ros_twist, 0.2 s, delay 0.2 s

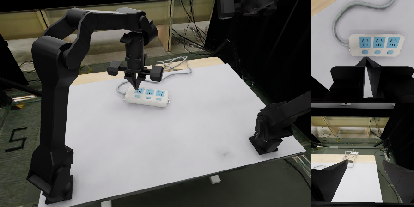R 351 -310 284, 78 0 -63, -1 -100 -1, 86. L 288 50 77, -2 2 -100, -40 -92 -1, 0. Camera -238 104 535, 67 -16 -72, -23 -97 0

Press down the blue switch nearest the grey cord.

right_twist: {linear: {x: 0.000, y: 0.000, z: 0.000}, angular: {x: 0.00, y: 0.00, z: 0.00}}
right_gripper: {position: 0.086}
left_twist: {linear: {x: 0.005, y: -0.001, z: -0.068}, angular: {x: 0.00, y: 0.00, z: 0.00}}
left_gripper: {position: 0.000}
